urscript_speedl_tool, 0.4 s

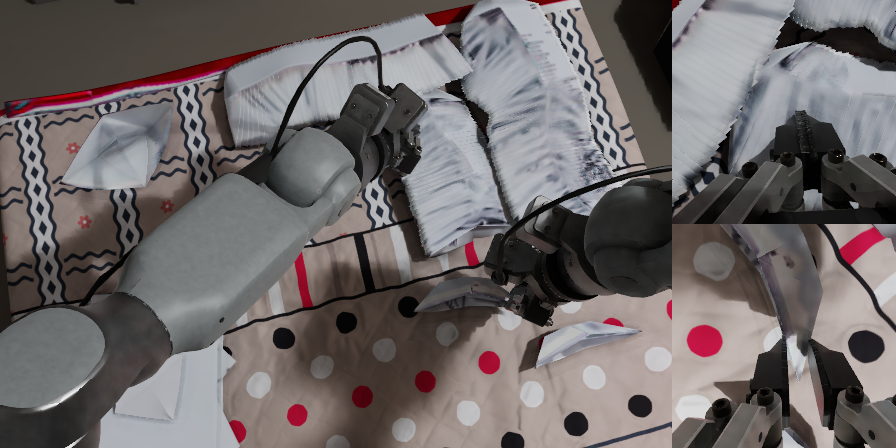R 208 1098 297, -17 98 7, 39 0 92, 16. L 98 1099 519, 41 76 51, 78 0 -63, 0. Camera 1137, 0 94 34, 100 0 0

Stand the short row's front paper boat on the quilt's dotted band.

speedl(in_tool([0.001, 0.000, -0.001, 0.00, 0.00, 0.00]), a=5) # right
rq_move(218) # right
speedl(in_tool([0.000, 0.000, 0.000, 0.00, 0.00, 0.00]), a=5) # left
rq_move(255) # left
